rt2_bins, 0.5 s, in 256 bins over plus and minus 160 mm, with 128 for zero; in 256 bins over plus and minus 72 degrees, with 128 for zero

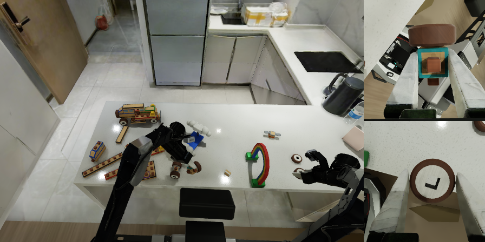R 322 -495 130, 53 12 -84, 28 -96 4, 51. L 322 20 162, -23 -63 -74, -46 -60 65, 31. Camera -76 50 957, 64 2 -77, 4 -100 1

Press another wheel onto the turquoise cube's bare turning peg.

0 103 230 182 125 120 169 227 144 147 102 150 160 176 255
